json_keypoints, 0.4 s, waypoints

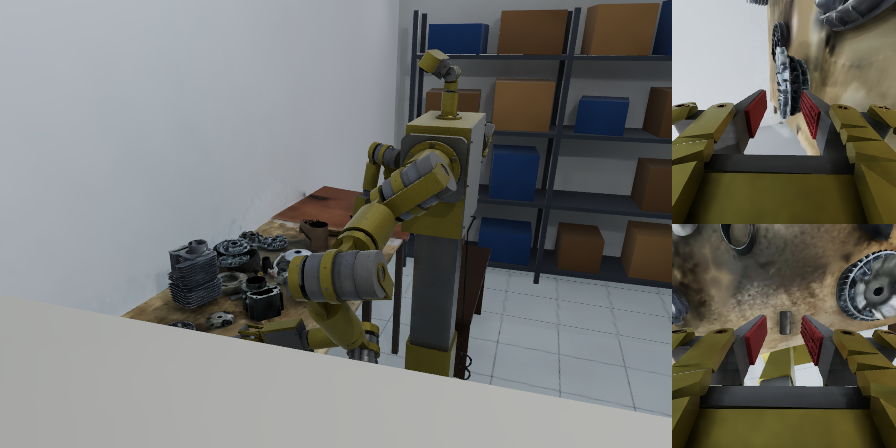R 292 -112 101, 14 1 -99, -26 -96 -5, 39. L 378 541 80, 94 4 -34, -34 -2 -94, 39. Camera -236 1391 773, 36 -87 -34, -93 -38 0
{"right": {"points": [275.0, -113.1, 220.2, 299.9, -83.4, 102.9, 284.6, -139.9, 100.0]}, "left": {"points": [265.0, 535.9, 120.7, 367.9, 540.5, 52.4, 387.8, 541.7, 108.1]}}

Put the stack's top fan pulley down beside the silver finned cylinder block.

{"right": {"points": [275.1, -113.2, 220.2, 300.1, -83.0, 103.0, 284.6, -140.5, 100.0]}, "left": {"points": [291.0, 537.3, 110.1, 393.5, 542.0, 40.9, 413.9, 542.8, 97.0]}}
